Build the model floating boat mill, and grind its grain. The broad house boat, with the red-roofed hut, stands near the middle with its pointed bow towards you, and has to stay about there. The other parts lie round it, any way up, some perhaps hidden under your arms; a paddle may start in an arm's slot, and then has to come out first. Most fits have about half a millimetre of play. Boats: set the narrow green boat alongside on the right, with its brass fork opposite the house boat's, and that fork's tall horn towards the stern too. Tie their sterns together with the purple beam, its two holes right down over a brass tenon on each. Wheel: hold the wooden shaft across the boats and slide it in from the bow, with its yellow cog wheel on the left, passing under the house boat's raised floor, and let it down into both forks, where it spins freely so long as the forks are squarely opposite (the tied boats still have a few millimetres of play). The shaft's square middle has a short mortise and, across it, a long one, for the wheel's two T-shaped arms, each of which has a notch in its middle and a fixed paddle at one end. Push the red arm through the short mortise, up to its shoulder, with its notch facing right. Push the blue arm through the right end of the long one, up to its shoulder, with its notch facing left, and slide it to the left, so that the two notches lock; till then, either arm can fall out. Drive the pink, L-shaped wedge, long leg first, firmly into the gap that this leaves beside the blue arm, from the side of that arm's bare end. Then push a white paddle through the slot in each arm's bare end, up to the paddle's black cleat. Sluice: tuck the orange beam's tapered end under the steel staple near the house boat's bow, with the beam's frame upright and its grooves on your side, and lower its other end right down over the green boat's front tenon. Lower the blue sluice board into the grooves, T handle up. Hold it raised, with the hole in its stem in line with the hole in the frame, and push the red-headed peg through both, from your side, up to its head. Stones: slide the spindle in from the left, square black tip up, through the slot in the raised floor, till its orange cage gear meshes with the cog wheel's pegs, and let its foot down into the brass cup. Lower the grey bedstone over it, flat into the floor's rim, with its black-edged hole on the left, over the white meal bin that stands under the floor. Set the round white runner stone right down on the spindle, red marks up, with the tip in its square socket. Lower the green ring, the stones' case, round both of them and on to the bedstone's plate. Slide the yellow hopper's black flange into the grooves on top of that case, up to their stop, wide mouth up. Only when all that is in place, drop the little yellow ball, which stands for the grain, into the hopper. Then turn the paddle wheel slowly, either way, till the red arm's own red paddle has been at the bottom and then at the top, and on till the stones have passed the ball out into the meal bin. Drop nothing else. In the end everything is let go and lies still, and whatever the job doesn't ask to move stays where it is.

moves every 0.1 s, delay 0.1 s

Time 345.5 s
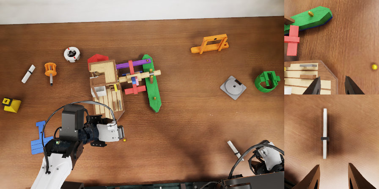C568 R600714273478587544587496550030 L480701303560568543515544411028

R491505496498500503500 L506489496505508491500
R491505496498500503500 L504488497506507491500
R491505496498500503500 L504488497506507491500
R490505497498499503500 L504489497506507491500
R490505497499499503500 L505491496504506492500
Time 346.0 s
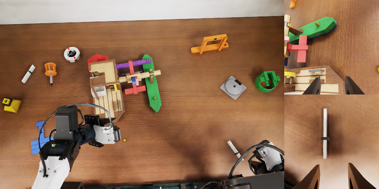C568 R600714273478587544587496550030 L480698303566560546512551415028

R491505496499500503500 L505494495501505493500
R490505496498500503500 L505496496500504494500
R490505497498499503500 L505498497499503495500
R490505497498499503500 L504498497498503495500
R490505497498499503500 L504498497498503495500
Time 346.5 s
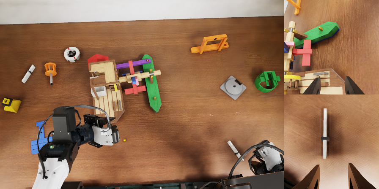C568 R600714273478587544587496550030 L480696303568556546511555417028

R491505496498500503500 L504498497498502495500
R491505496498500503500 L504498497497502495500
R491505496498500503500 L504499497497502495500
R490505497498500503500 L504499497498502496500
R490505497498499503500 L504499497497502496500
R490505497498499503500 L504499497497502496500
R491505496499500503500 L504498497498502496500
R491505496498500503500 L504499497498502496500
R490505497498499503500 L503499497497502496500
R490505497498499503500 L503499497497502496500
R491505497498500503500 L504499497497502495500
R491505496498500503500 L504499497497502495500
R491505496498500503500 L504499497497502495500
R491505496499500503500 L504499497497502496500
R490505497498499503500 L504499497497502496500
R490505497498499503500 L504499497497502495500
R490505497498499503500 L504499497497502495500
R491505496498500503500 L504499497497502495500
R491505496498500503500 L504499497497502496500
R491505497498500503500 L504499497497502496500
R494503498499499502500 L503499497497502496500
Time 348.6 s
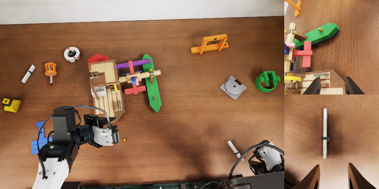C568 R600714273478587544587496550030 L480696303569556546510555417028

R497501499500499501500 L503500498497501496500
R497501499 L502500498497501496500
R497501499 L502500498497501497500
R496501499 L502500498497501497500
R496501500 L502500498497501497500
R496501500 L502500498497501497500
R497501499 L502500498497501497500
R497501499 L502500498497501497500
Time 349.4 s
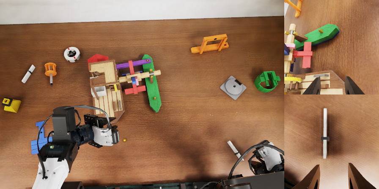C568 R600714273478587544586496550030 L480696303570555545511555417028

R497501499 L502500498498501497500
R496501500
R496501499
R497501499
R497501499
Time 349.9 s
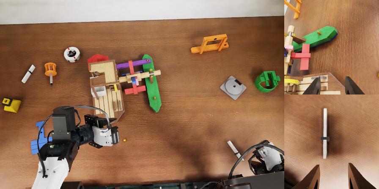C568 R600714273478587544586496550030 L481696302572554544511553416028

R496501500
R496501500
R497501499
R497501499
R497502499
R496501499
R496501499
R496501500
R496501500
R497501499
R497501499
R497501499
R496501499
R494506501
R492511503
R487517502499500503500
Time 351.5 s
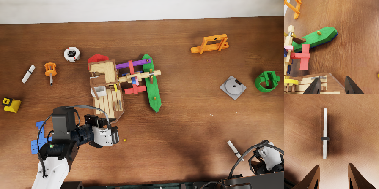C568 R601714273479587544586495550030 L481696302572554544511553416028

R480520502499501506500
R481516501499501507500
R484515503499501506500
R487515505499501505500
R485515505499501505500
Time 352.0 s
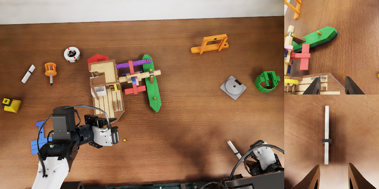C568 R599719274479587544586495551030 L481696302572554544511553416028

R485511503500501506500
R486510502500501506500
R487510503500501505500
R486512504500501504500
R486512504500501505500
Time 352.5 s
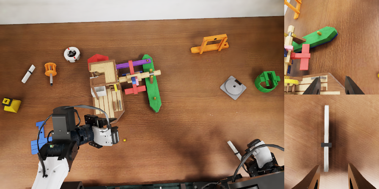C568 R598722275479587543586496551030 L481696302572554544511553416028

R486510503500501505500
R487507502500501505500
R487505501500501505500
R488504501500500504500
R489504500500500504500
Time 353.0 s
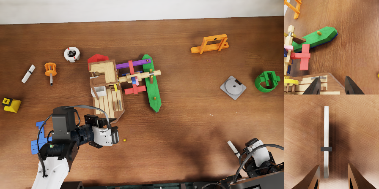C568 R597724276478587543587497550030 L481696302572554544511553416028

R489504500500500504500
R489504500500500504500
R489504500500500504500
R489504500500500504500
R490504500500500504500
R490504500500500504500
R491504500500500503500
R492503500
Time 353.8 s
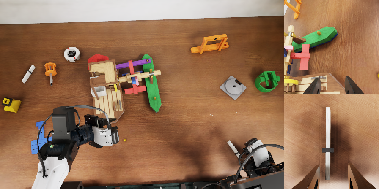C568 R597724276477587543586498550030 L481696302572554544511553416028

R492503500500500503500
R492503500
R493503500
R492503500
R492503500
R492503500
R492503500
R492503500
R495502500
R498501501
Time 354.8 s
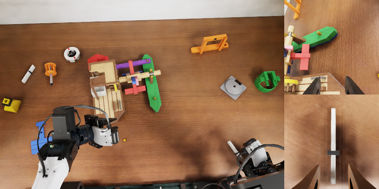C568 R595724276475587543586500550030 L481696302572554544511553416028

hold
hold
hold
R499502502
R499505503
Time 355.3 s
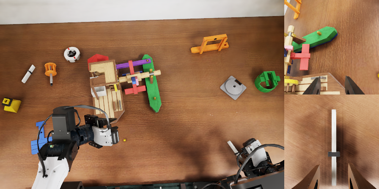C568 R595725276475587543586500550030 L481696302572554544511553416028

R498504502
R498502501
R499500500500501501469
R500500500500501501469
R500500500500501500491
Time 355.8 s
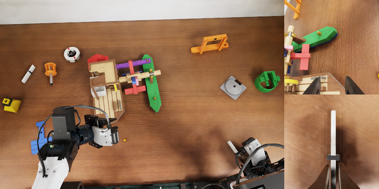C568 R594726277475587543586500550007 L481696302572554544511553416028

hold
hold
hold
hold
hold
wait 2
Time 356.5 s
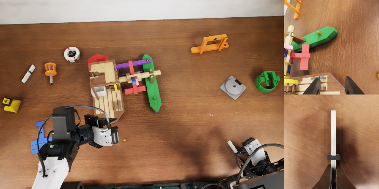C568 R594726277475587543587500550005 L481696302572554544511553416028

hold
hold
R500489500
R500479501
R503470503501499498496
R511466505502499496496
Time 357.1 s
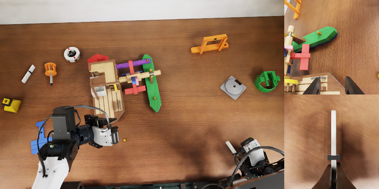C568 R592723276473586543587503550005 L481696302572554544511553416028

R515468510502496494496
R516472513502494493496
R516479522503489491496
R516484529504486489496
R514488537505483488496
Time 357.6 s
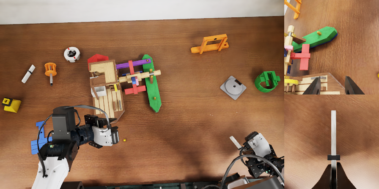C568 R594714282474587542580494560005 L481696302572554544511553416028

R513490542505483488496
R508490544505483489496
R504490544505484490496
R504491533503490493496
R501491533504490493496
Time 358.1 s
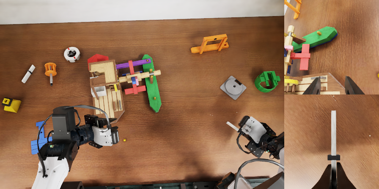C568 R595712299474587543560479577005 L481696302572554544511553416028

R499490538505489492496
R498490537505490492496
R495489537505490493496
R491489538506490493496
R490489539506490493496
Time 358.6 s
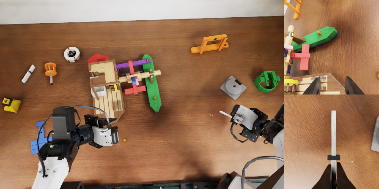C568 R590711311473585545545470584005 L481696302572554544511553416028

R486489538507490494496
R483489538507490495496
R482488537507490495496
R479487536507490495496
R477487536508490496496
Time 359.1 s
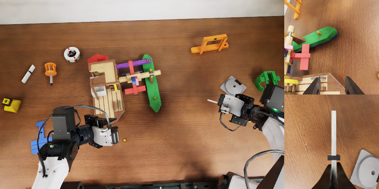C568 R579708325468582548526459587005 L481696302572554544511553416028

R475487535508490496496
R473487533507491497496
R471487532508491497496
R470487532508492497496
R469487529508492498496
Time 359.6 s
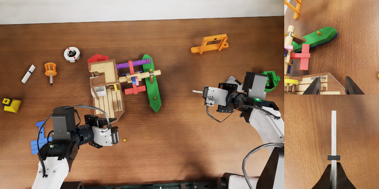C568 R565706335462577550510450586005 L481696302572554544511553416028

R467487527508492498496
R467486526508492499496
R465487524507492499496
R464486523507492499496
R463486522508493500496
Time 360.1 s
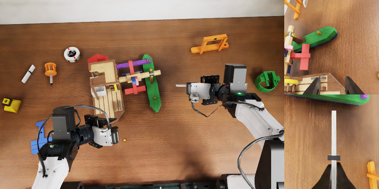C568 R548703342453573550497442582005 L481696302572554544511553416028

R462486520508493500496
R461487517507493500496
R462487516507493500496
R464487515507495501496
R469488514506496501496
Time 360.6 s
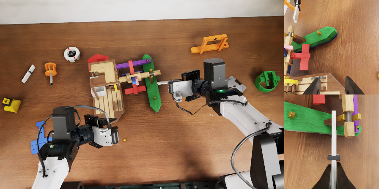C568 R533701344445568549488436576005 L481696302572554544511553416028

R473489512505498500496
R478490512504499500496
R487491513504500500496
R490492513503501500496
R490492513503502499496
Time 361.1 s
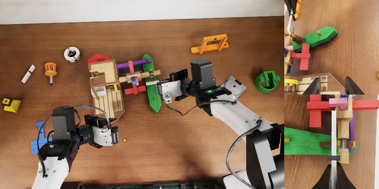C568 R523700344441566547485434573005 L481696302572554544511553416028

R488491512504502499496
R489491513504502500496
R490492513503502500496
R491493512503502499496
R490492512503502499496
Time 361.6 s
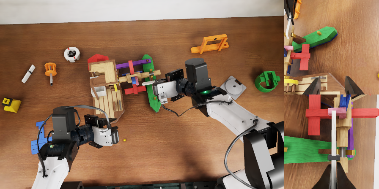C568 R519700343441565547484433573005 L481696302572554544511553416028

R492492513503502499496
R495492514503503500496
R498492514503503500496
R498492513503503500496
R499493512503502499496
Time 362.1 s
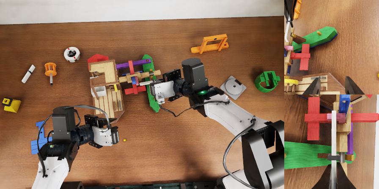C568 R517699343441565547484433573005 L481696302572554544511553416028

R499493512503502499496
R498493512503502499496
R498493512503502499496
R499493512503502499496
R499493512503502499496
R499493512503502499496
R499493512503502499496
R498493512503502499496
R498493512503502499496
R499494510
R499495508
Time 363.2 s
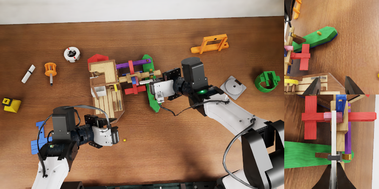C568 R517699344441565548485432572005 L481696302572554544511553416028

R499495508
R499495508
R499495508
R499495508
R499496506
R499498504
hold
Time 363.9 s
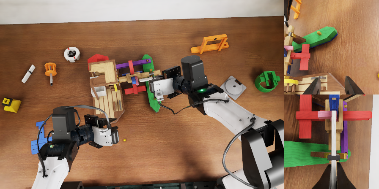C568 R517697346442564550485431571005 L481696302572554544511553416028

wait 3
R497500499
R494501499
R493501498
R496501500
hold
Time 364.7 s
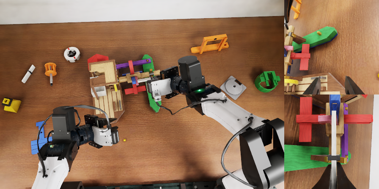C568 R515698346442565550485432571005 L481696302572554544511553416028

hold
hold
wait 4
R498500500
R496500499
R496500499
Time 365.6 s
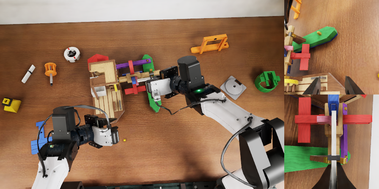C568 R515698346442564550485431571005 L481696302572554544511553416028

R497499499
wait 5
R499500500
hold
hold
hold
hold
R500501500
R499502500
R500501500
hold
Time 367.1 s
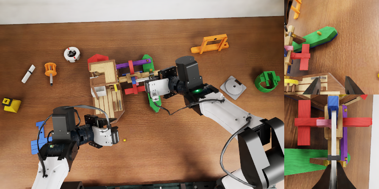C568 R513698346442565550485431571005 L481696302572554544511553416028

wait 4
R499500499500500500509
R498500499
R497500499
R497500499
R496500499
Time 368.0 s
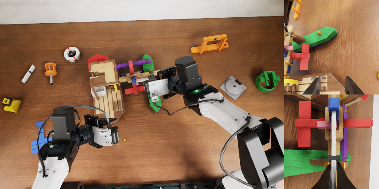C568 R513698346442565550485431571005 L481696302572554544511553416028

R495500499
R494500499
R493500499
R491500499
R491500499
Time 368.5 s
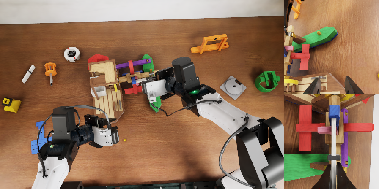C568 R511698345442565550485431571005 L481696302572554544511553416028

R493500500
R493500500
R492500500
R492500499
R492500499
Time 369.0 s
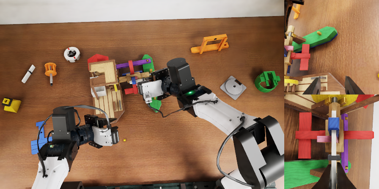C568 R507698344442565550484431571005 L481696302572554544511553416028

R492500500
R492499500
R492500500
R492500500
R493500500
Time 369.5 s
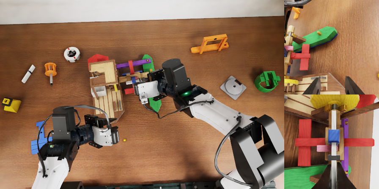C568 R504698344442565550484431571005 L481696302572554544511553416028

R494500500
R495500500
R495500500
R495500500
R497500501
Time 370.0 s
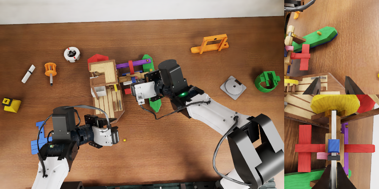C568 R502698344442565550484431571005 L481696302572554544511553416028

R498500501
hold
hold
R499499501500500500522
R499499501500500500522
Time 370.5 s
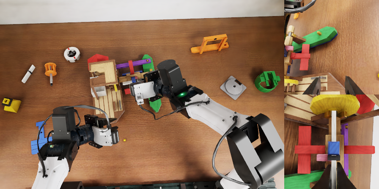C568 R501698344442565550485431571011 L481696302572554544511553416028

R499500500500500500511
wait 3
R502500498
R505499497
R505499497
R504499497
R504499497
R504499497
R504499497
R504499497
R504499497
R504499497
R504499497
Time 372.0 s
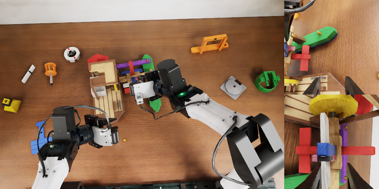C568 R501698344442564550485431571027 L481696302572554544511553416028

R503500497
R502502497
R501503498
R501503498
R501502499
R501502499
R501502499
R501502499
R501502499
R500502498
R500502498
R500502499
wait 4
R501495494 L490496511497495500500
R502488488 L479491521493490501500
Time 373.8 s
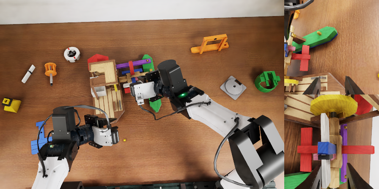C568 R502698343443565550485432571027 L480696303571555544512552415028

R502484488 L477487526494489501500
R502479491501501502500 L473482529496487501500
R503479492499501503500 L469484527494486501500
R504482492498502503500 L469486525493487501500
R506475497496503506500 L467485525494487501500
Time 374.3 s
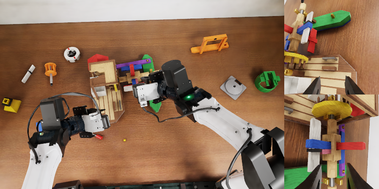C568 R505690339442565550486432572027 L469693312563561548527541413028

R510467502494504509500 L465485525494486501500
R509463505495504511500 L467486524494487501500
R509450511497505515500 L467487525494488501500
R509445510497505516500 L466489527494488501500
R510445510496505517500 L465489528494488501500
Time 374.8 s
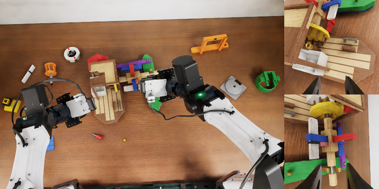C568 R511681338440564548496438578027 L455689321554566552541533415028

R511444507495505517500 L465491528494488501500
R512445504495504517500 L464492528494488500500
R512445503495504517500 L464494528494488500500
R513444500496503517500 L463496527494488500500
R514444498496503516500 L462497526494488500500
